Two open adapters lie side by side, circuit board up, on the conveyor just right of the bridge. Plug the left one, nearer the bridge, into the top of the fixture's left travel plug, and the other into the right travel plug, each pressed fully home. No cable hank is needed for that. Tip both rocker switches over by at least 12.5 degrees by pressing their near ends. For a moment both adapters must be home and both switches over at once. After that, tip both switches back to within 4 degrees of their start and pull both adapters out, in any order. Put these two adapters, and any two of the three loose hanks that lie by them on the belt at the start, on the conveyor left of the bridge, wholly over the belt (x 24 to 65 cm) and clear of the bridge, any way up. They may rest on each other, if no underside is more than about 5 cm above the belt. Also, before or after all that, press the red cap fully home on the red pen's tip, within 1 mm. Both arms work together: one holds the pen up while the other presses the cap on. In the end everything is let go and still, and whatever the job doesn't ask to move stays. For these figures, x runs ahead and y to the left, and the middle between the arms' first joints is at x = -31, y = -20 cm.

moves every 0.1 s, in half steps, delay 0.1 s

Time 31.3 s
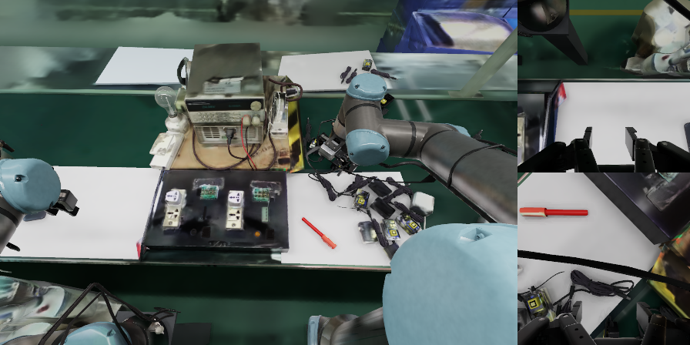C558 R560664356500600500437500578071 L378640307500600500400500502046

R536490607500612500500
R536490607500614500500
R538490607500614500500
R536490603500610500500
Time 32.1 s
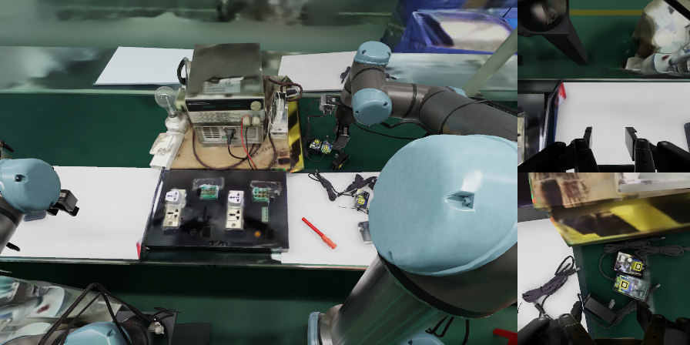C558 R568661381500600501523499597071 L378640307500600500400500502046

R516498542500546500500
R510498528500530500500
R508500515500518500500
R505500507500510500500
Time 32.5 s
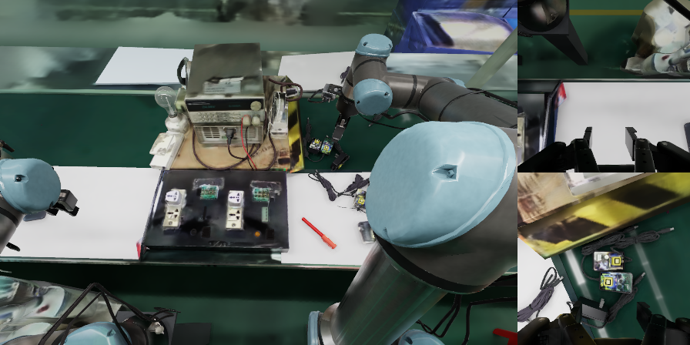C558 R570660387500600501543499590071 L378640307500600500400500502046

R504502502
hold
hold
hold
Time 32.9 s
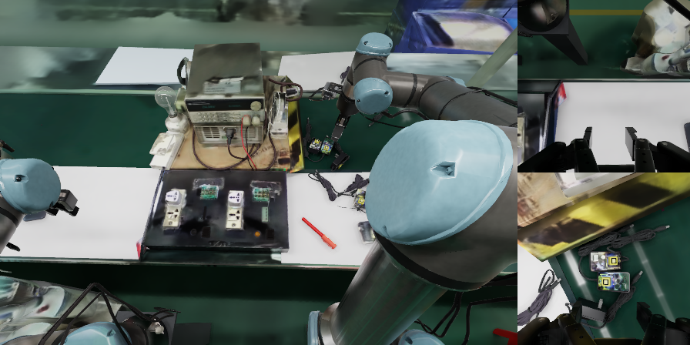C558 R570660387500600501546499589071 L378640307500600500400500502046

hold
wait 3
R499502502500506500482
R499504502502512501482
R499510506505532503482
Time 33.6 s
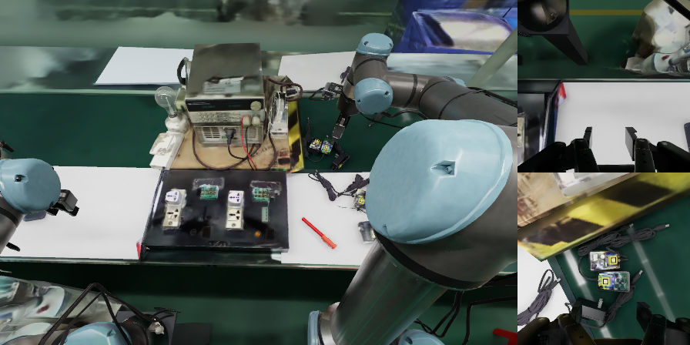C558 R570661388500600501547499588071 L378640307500600500400500502046

R497514510511550506490
R497520514515572506495
R498524517519588508500
R497524519521600507500
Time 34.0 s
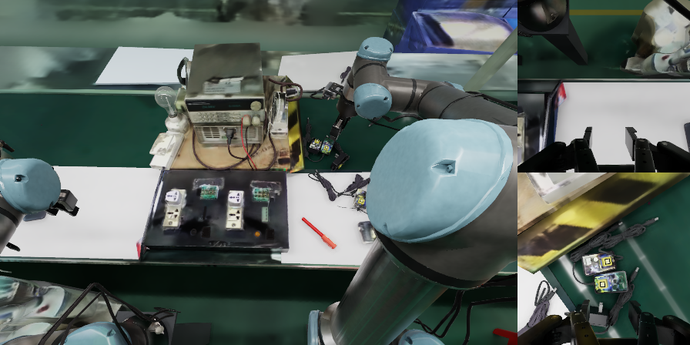C558 R570663388499600504562497578052 L378640307500600500400500502046

R499526520523606508500
R499526520523608508500
R498526521523610508500
R496526520525610509500
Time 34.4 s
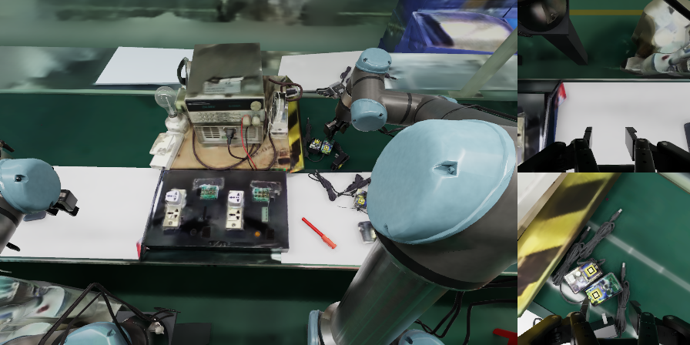C558 R570666391500599513589494545053 L378640307500600500400500502046

R496528520525612509500
R497530519523608508500
R497528519523604508500
R496526516519592508500
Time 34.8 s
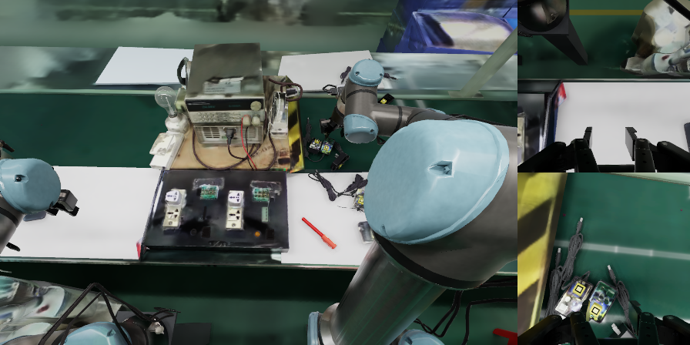C558 R570669393505597522600495499053 L378640307500600500400500502046

R497522514517580507500
R496516512513560505500
R496512507510546503500
R497508505505528503500
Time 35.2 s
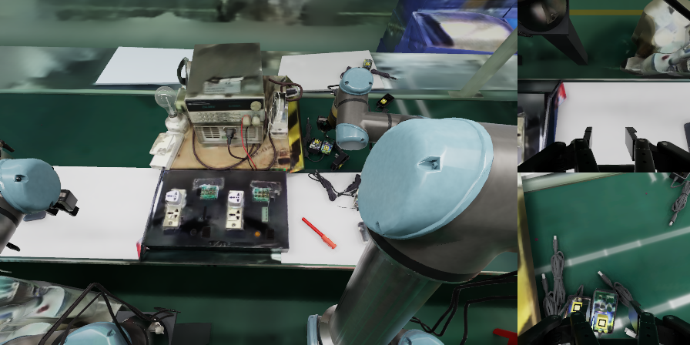C558 R570672395511596526594498465053 L378640307500600500400500502046

R496504503504516502500
R496502503502508501500
hold
hold
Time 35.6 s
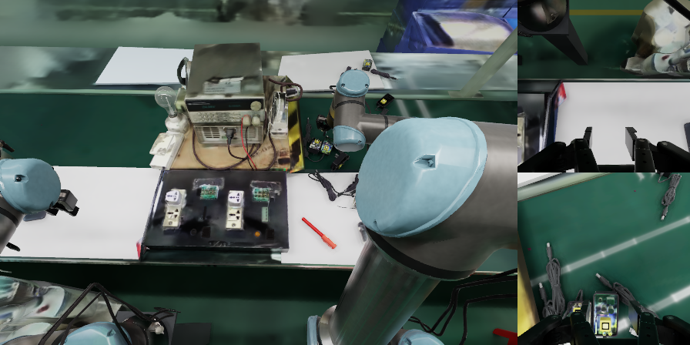C558 R570673395513595527590500457053 L378640307500600500400500502046

hold
hold
hold
hold
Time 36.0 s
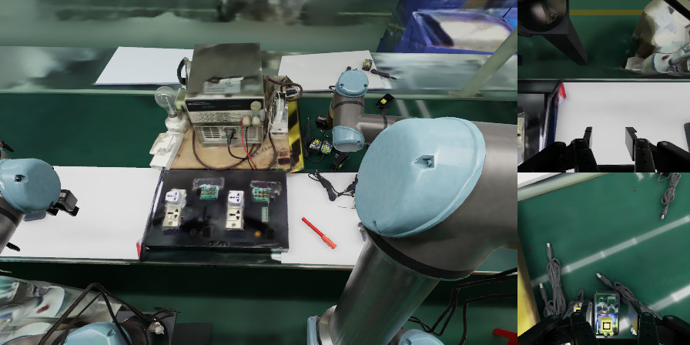C558 R570673395513595527590500456053 L378640307500600500400500502046

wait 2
R503510504
R503522506
R506540510
R509554514
R509554514
R510552512
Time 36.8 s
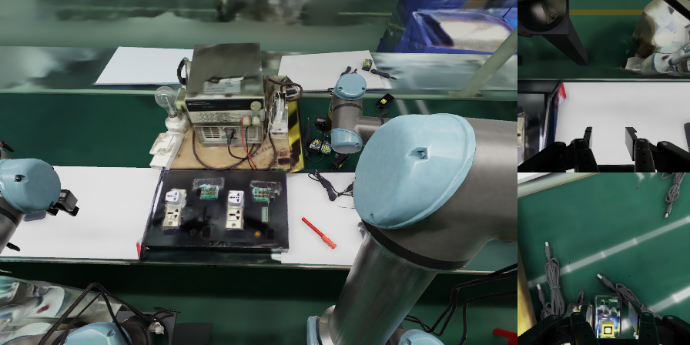C558 R570677397513595527590500457053 L378640307500600500400500502046

R510546512
R510542510
R516532504
R523522499
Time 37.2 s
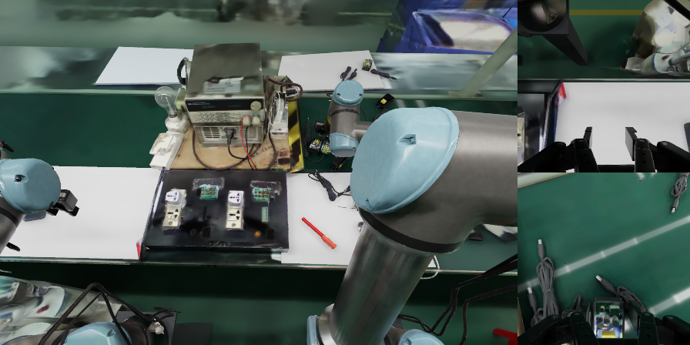C558 R571683398513595527590500457053 L378640307500600500400500502046

R525516491
R526514480
R518518475
R510522473
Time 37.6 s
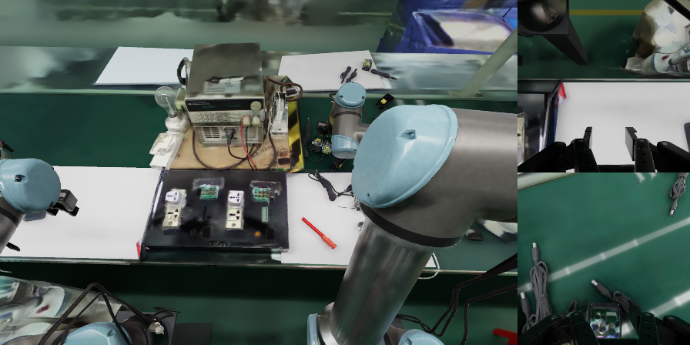C558 R573684399513595528590500457053 L378640307500600500400500502046

R503522477
R501520480
R502508492
R503504495
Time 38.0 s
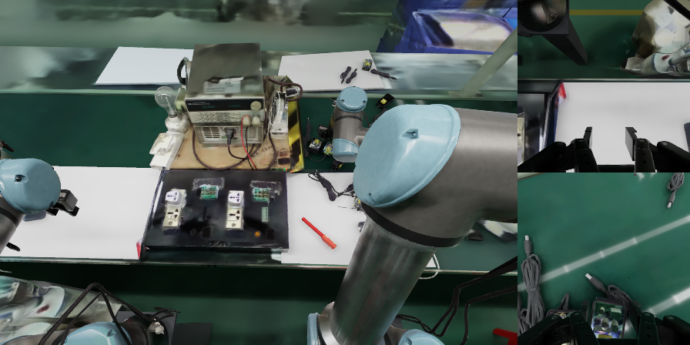C558 R574686396513595527590500457053 L378640307500600500400500502046

R502504496
R502504496
R502502496
hold
R501502498500500500460
R500500500500500500460
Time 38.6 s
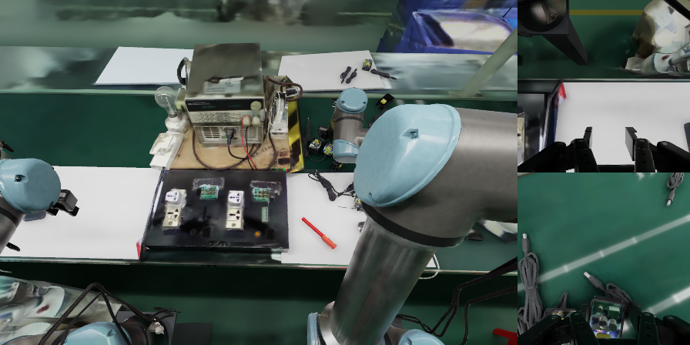C558 R574686395513595527590500456053 L378640307500600500400500502046

R500500500500500500460
hold
R500500500500500500460
R500500500500500500460
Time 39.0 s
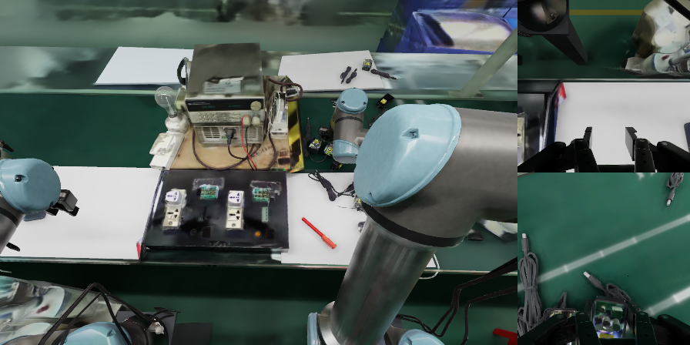C558 R574686395513595527590500456044 L378640307500600500400500502046

R500500500500500500460
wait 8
R500486500
R500472500
R496438498500498500490
R495404497
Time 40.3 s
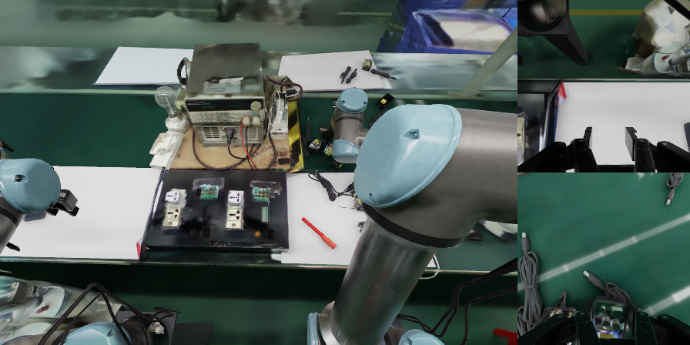C558 R574686395513596526590500456044 L378640307500600500400500502046

R473392479499480497490
R449392459496464495490
R413406429490440493490
R387422401485422490490
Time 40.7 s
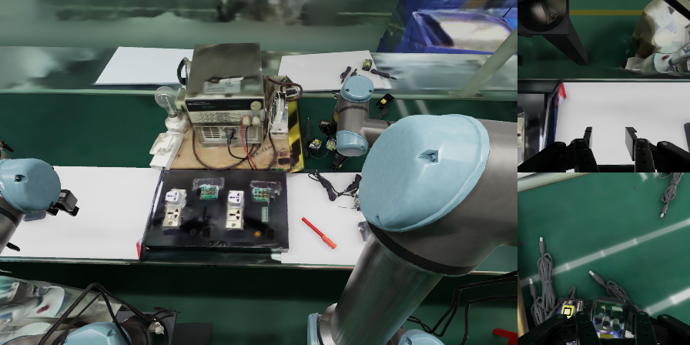C558 R572674393512596527593499462044 L378640307500600500400500502046

R365434383483408489490
R354440370482400488490
R348444365480394487490
R345446361480392487490
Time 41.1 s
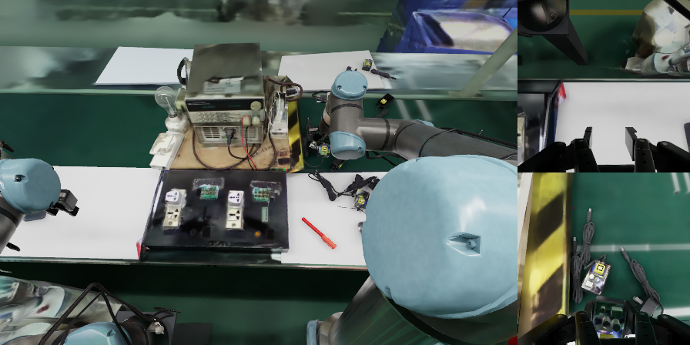C558 R557666380507597523600493497044 L378640307500600500400500502046

R345446361480392487490
R346446359480392487490
R343448360480392487490
R343448360480392487490
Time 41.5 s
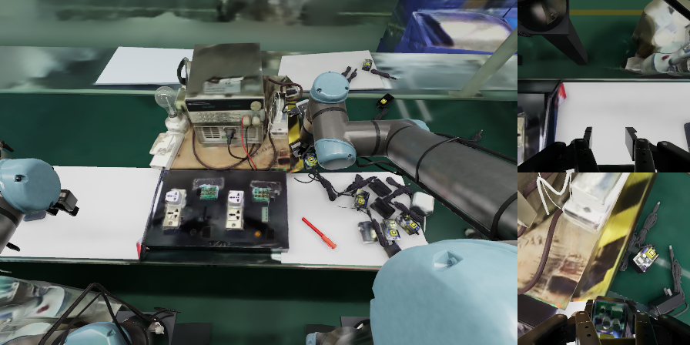C558 R539660364504598517590489541044 L378640307500600500400500502046

R340454363481390490490
R338456366481390490490
R333462375481390492490
R329468382482390495490
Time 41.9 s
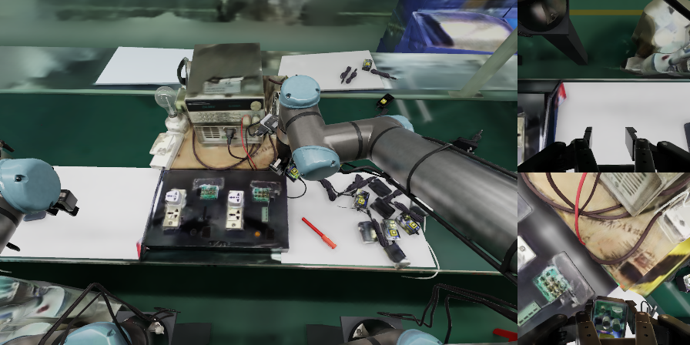C558 R520654347502600510562491578044 L378640307500600500400500502046

R335478396485398499490
R343486407487406500490
R368498425488422501490
R387506440490434502490
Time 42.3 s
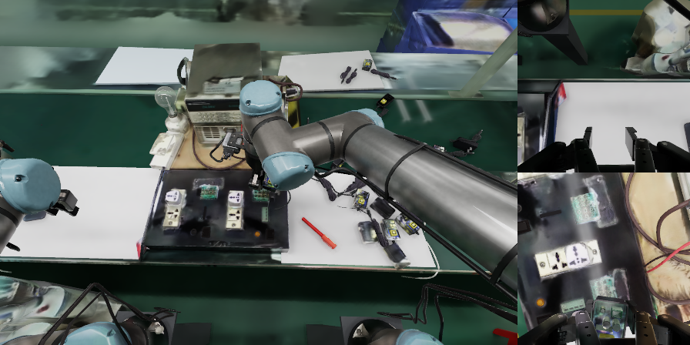C558 R500652334501600503524496597044 L378640307500600500400500502046

R422514459495456502490
R450520475497472501490
R471516487499484502490
R483512493500492500490
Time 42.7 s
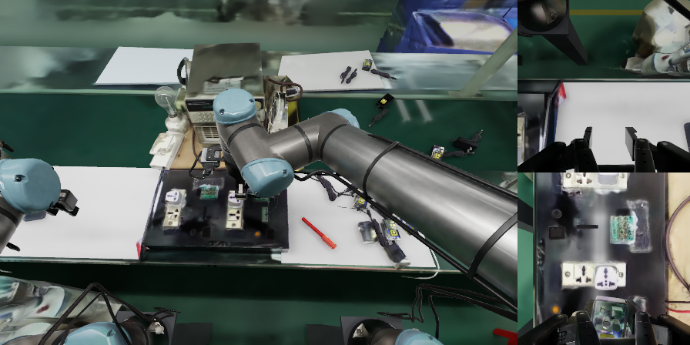C558 R490653328500600500503500600044 L378640307500600500400500502046

R491508495
R495504497
R496502498
hold
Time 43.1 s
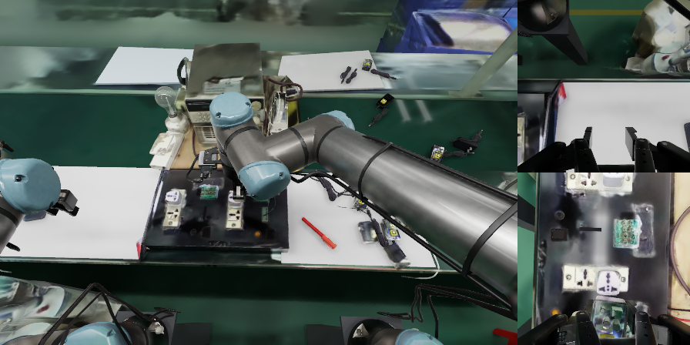C558 R488654328500600500501500600044 L378640307500600500400500502046

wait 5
R495504502500496500490
R490508502500490500490
R483512502500484500490
R476518503500480500490
R478520502500482500490
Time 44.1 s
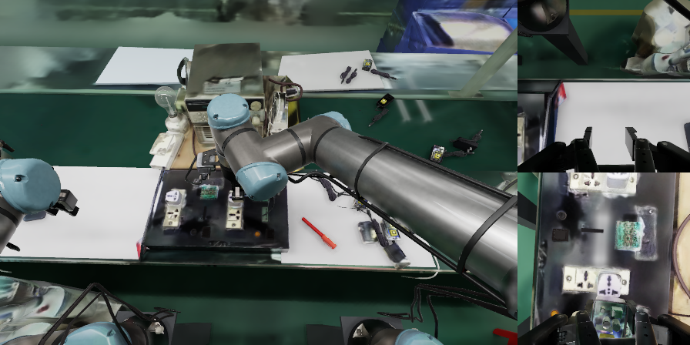C558 R487655328500600500497500600044 L378640307500600500400500502046

R483520502500486500490
R488516501500490500490
R493510501
R496506500
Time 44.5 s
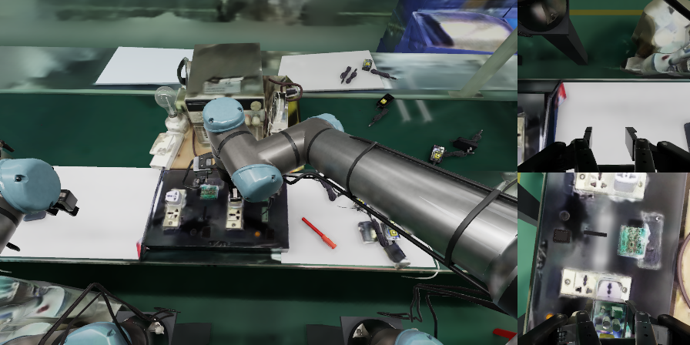C558 R485658328500600500490500600044 L378640307500600500400500502046

hold
hold
hold
R500502500
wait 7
R502512501
R502514501
R502514501
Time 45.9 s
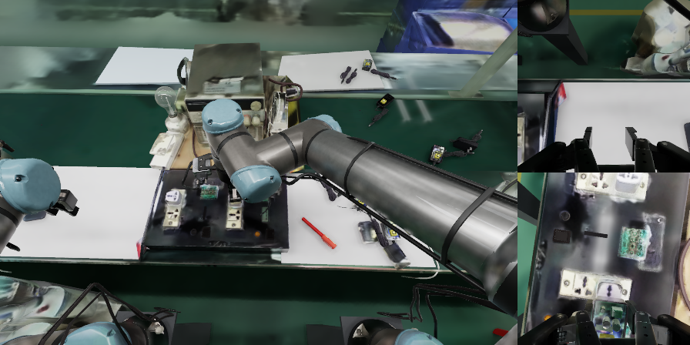C558 R484658328500600500489500599044 L378640307500600500400500502046

R500512500
R500508500
R500508500
R500506500
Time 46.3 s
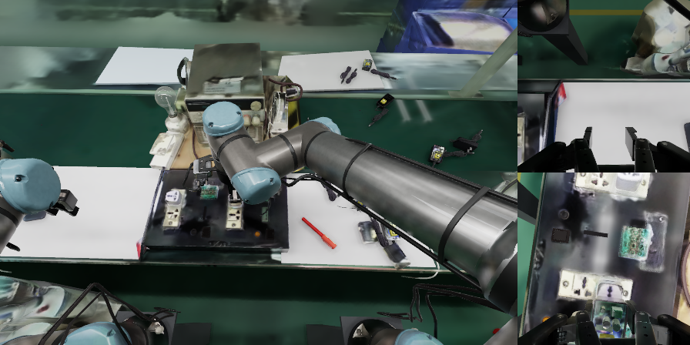C558 R484660328500600500489500599044 L378640307500600500400500502046

R500506500
R500506500
R500506500
R502506501
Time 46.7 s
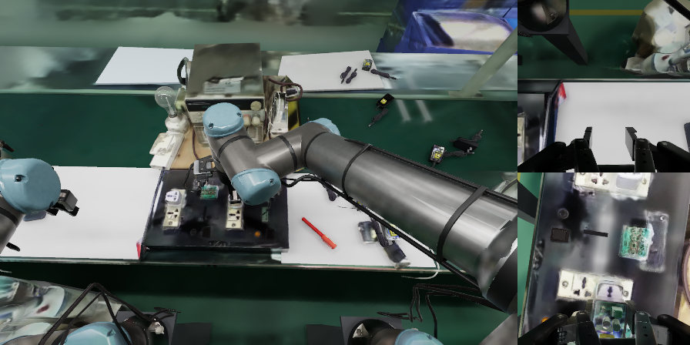C558 R484661328500600500489500599044 L378640307500600500400500502046

R500506500
R500506500
R500506500
R502506501
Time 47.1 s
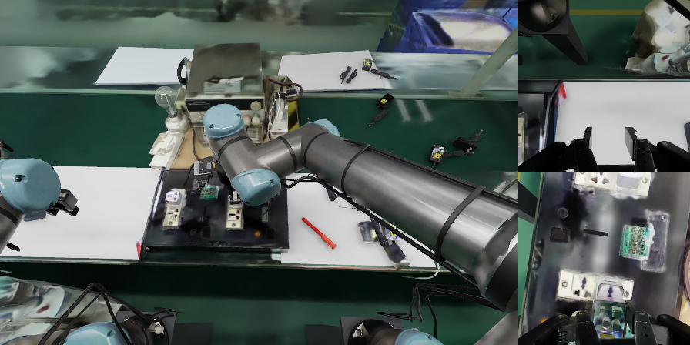C558 R484661328500600500489500599043 L378640307500600500400500502046

R502506501
R502504501
R502504501
hold
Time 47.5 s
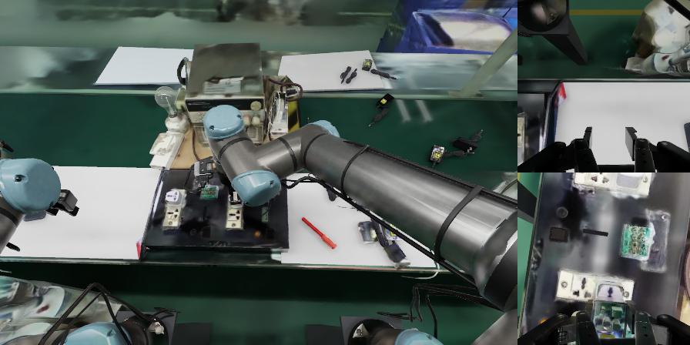C558 R484662328500600500489500599043 L378640307500600500400500502046

hold
hold
hold
R500500500
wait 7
R500500500
R500502500
hold
R500504500
R500504500
R500504500
R500504500
R500504500
R500504500
hold
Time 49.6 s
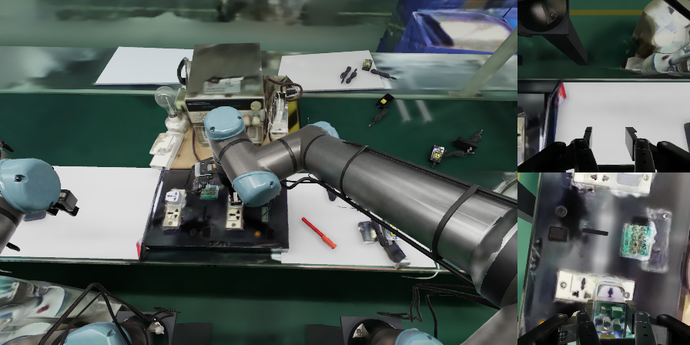C558 R484663328500600500489500599043 L378640307500600500400500502046

R500504500
R500500500
hold
R500498500
R501496498
R502494496
R500494496
R500494496
R500494496
R500496496
R500496496
R500498496
R500498496
R500498496498502499490
R500500496498504499490
R500502496498508499490
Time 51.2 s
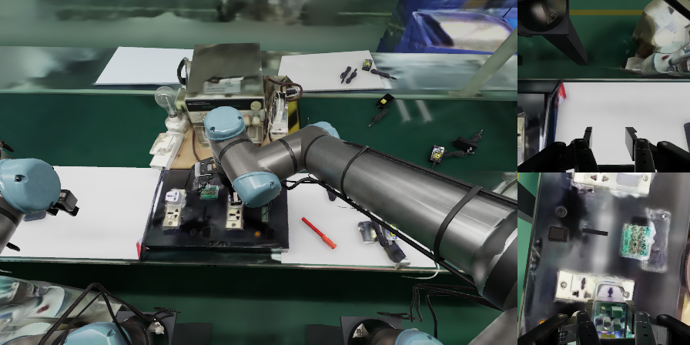C558 R484663328500600501490499599043 L378640307500600500400500502046

R499504497500508500490
R499506497500508500490
R499508497
R499508497
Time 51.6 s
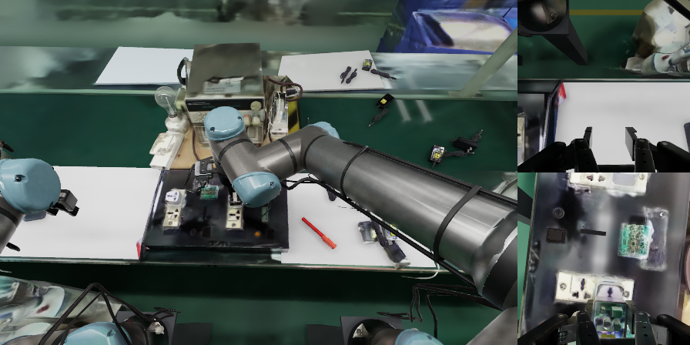C558 R484663328500600501493499600043 L378640307500600500400500502046

R499506497
R499506497
R500504496
R500504496
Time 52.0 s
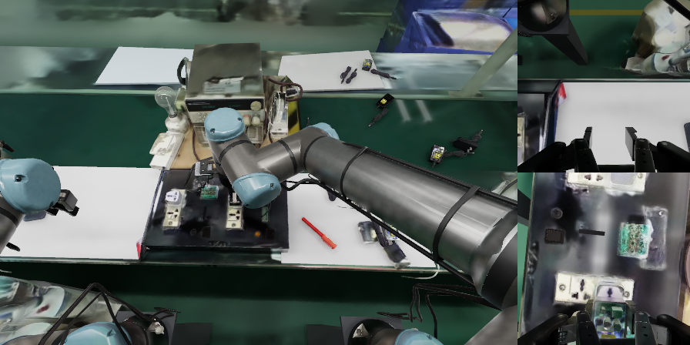C558 R484663328500600501494499600043 L378640307500600500400500502046

R500502496
R500502496
hold
R500500496
hold
R500500500
hold
R500498500
R499496502
R498496504
R498494504
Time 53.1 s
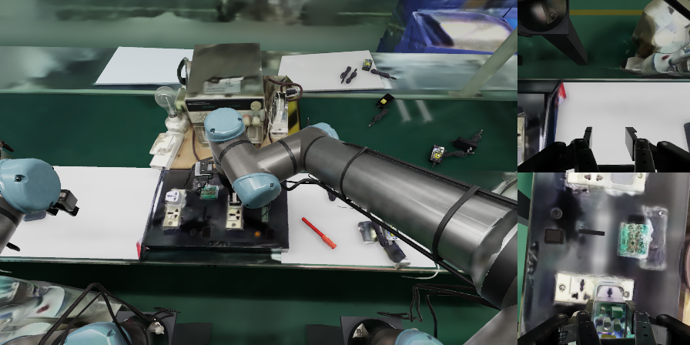C558 R484663328500600501494499600042 L378640307500600500400500502046

R498494504
R498494504
R498496504
R498496504
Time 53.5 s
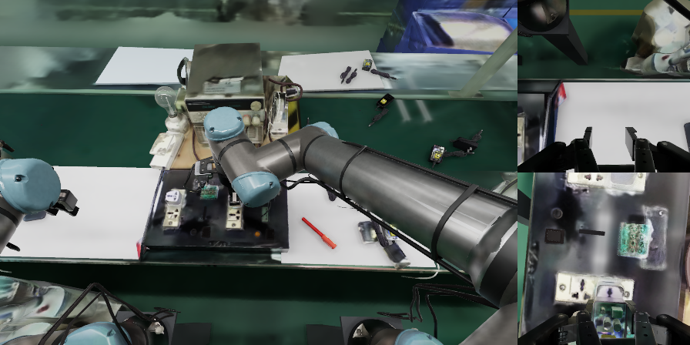C558 R484663328501600500494500600042 L378640307500600500400500502046

R498496504
R498496504
R498496504
R498498504
R498498504
R498498504502500501519
R498498504502500501519
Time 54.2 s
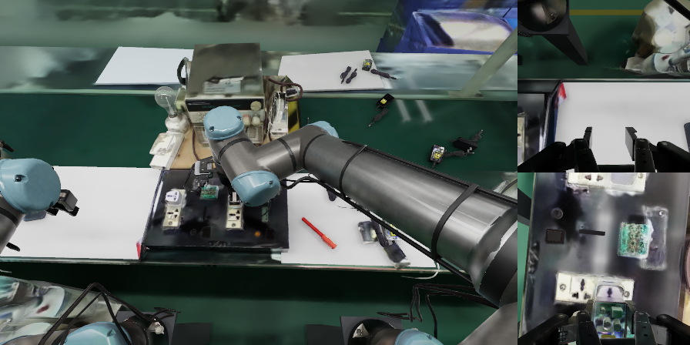C558 R484663328501600500494500600042 L378640307500600500400500502046

R498498504502500501519
R498498504502500501519
R499498502502500501514
hold
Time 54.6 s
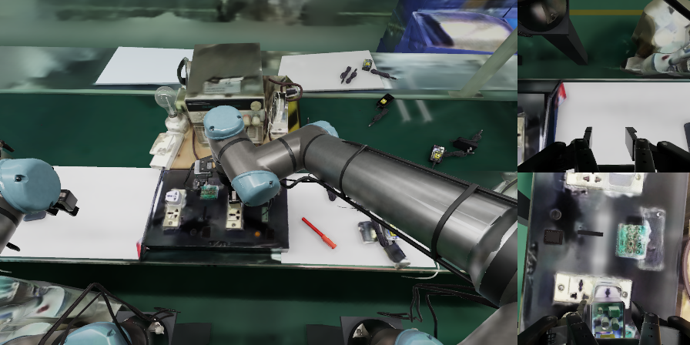C558 R484663329500600501494499600060 L378640307500600500400500502046

hold
hold
hold
hold
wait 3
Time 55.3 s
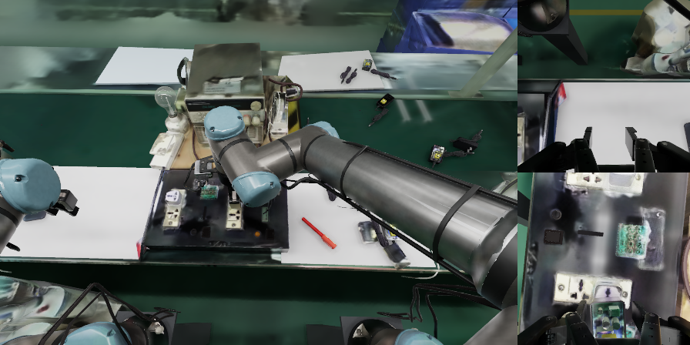C558 R484663329500600501494499600061 L378640307500600500400500502046

hold
R500486500
R500474500
R502438501
R503406504
R527400512499490502500
R551404523496484503500
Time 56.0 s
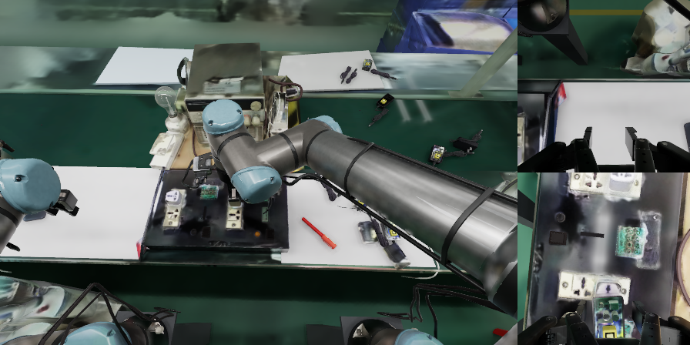C558 R485657328500600501494499600061 L378640307500600500400500502046

R598430541493468505500
R635456556489456508500
R665480574488444510500
R682496588487438511500
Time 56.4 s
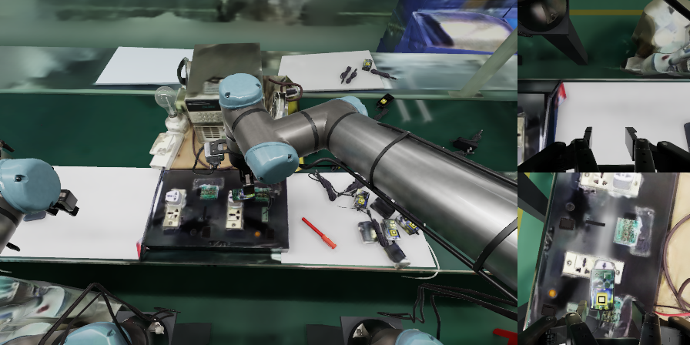C558 R494648333499600498482502598060 L378640307500600500400500502046

R684512605486434513492
R684524618487432516492
R672534637487430516492
R661544649488430518490
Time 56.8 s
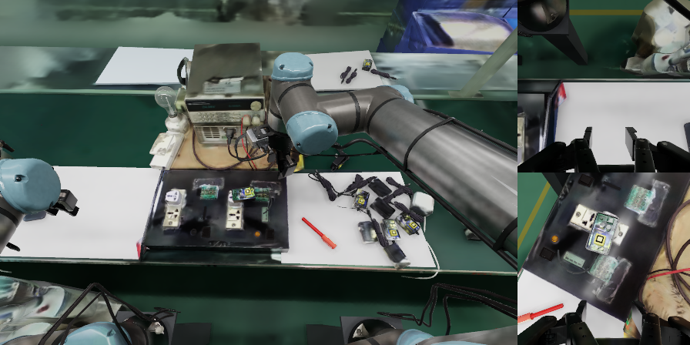C558 R516649345495600492457505590057 L378640307500600500400500502046

R650554661488430518500
R640560667489432521500
R634564673489432521500
R631566676489434521500
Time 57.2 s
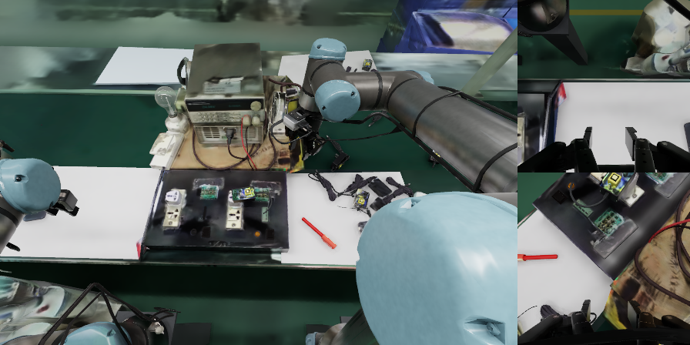C558 R534654363491598484432506573051 L378640307500600500400500502046

R622566667490436519500
R615566659491440518500
R592574626492452514500
R571580597494464511500
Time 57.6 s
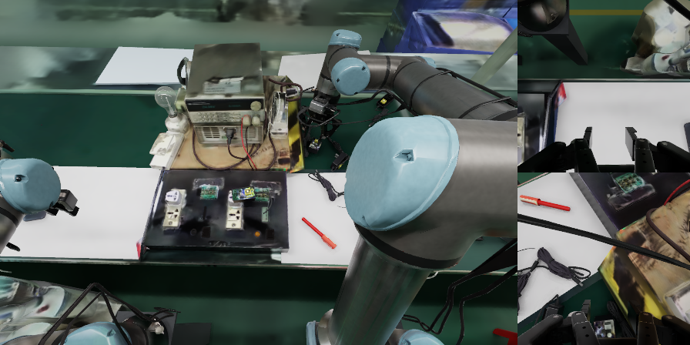C558 R549662383488597477415502552051 L378640307500600500400500502046

R547574561496478507500
R528564537497488505500
R515546519499494502500
R508528511
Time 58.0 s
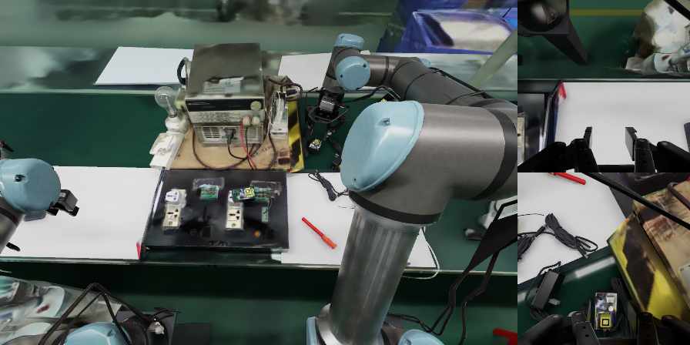C558 R555671392488596474409500542051 L378640307500600500400500502046

R503516506
R503508504
R502506501
R502504501
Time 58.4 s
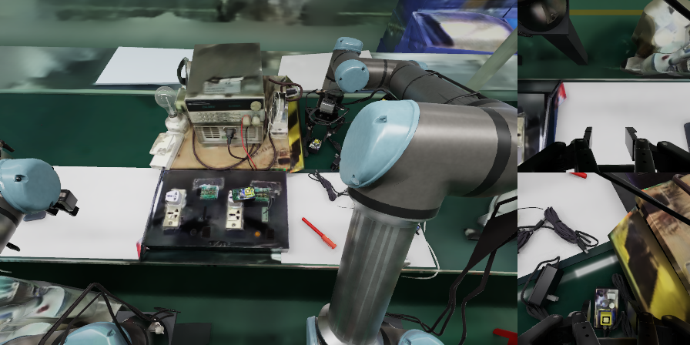C558 R556673393488596474409500541051 L378640307500600500400500502046

R502504501
hold
hold
hold
hold
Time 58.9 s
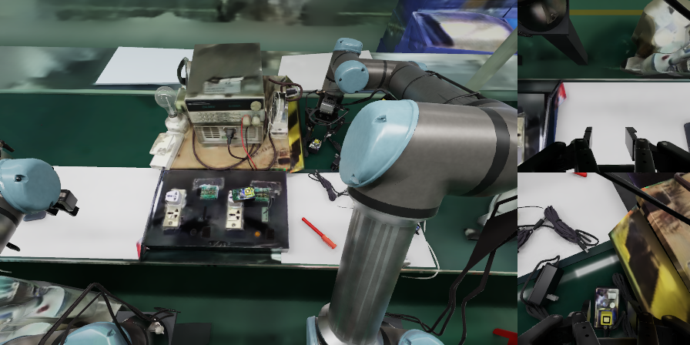C558 R556674393488596474409500541051 L378640307500600500400500502046

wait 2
R497512496
R495524493500504500500
R492542489
R490556485499506502500
R488558484499506502500
R488558484
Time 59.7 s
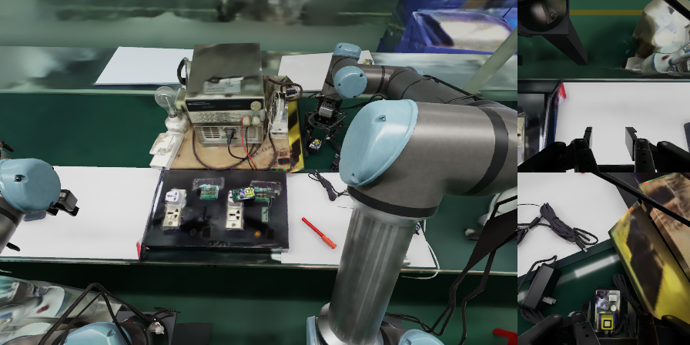C558 R555678392487596474409500542051 L378640307500600500400500502046

R490550485
R491544486
R494532490
R494522494
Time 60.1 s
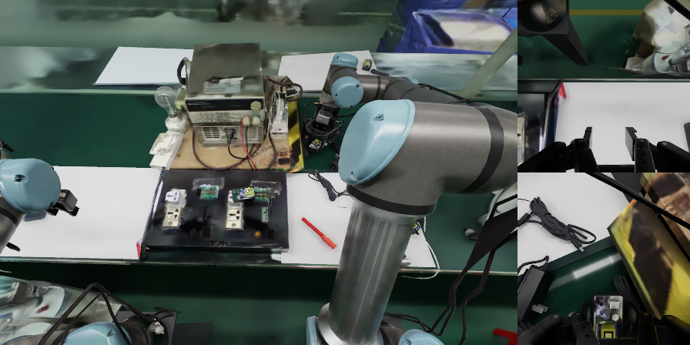C558 R555684391486596474410499544051 L378640307500600500400500502046

R496512495
R495506497
R496504498
R496502498
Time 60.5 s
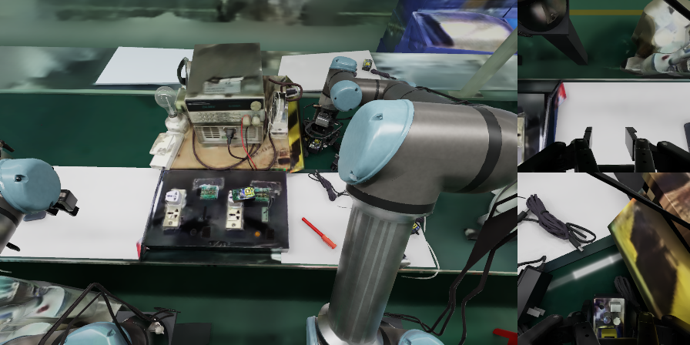C558 R554686390486596474410499544051 L378640307500600500400500502046

R496502498
hold
R498500499500500500460
R500500500500500500460
R500500500500500500460
hold
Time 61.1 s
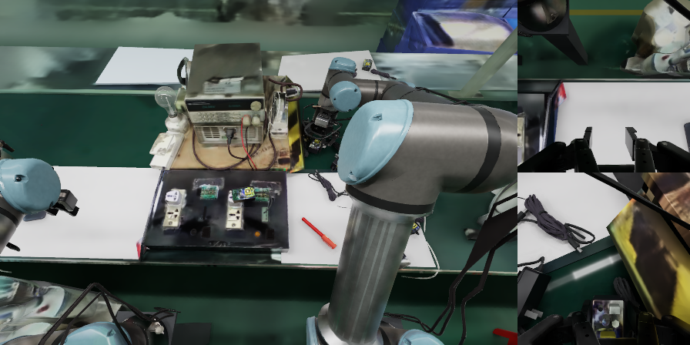C558 R554686390486596474410499544046 L378640307500600500400500502046

R500500500500500500460
R500498500500500500460
R500500500500500500460
hold
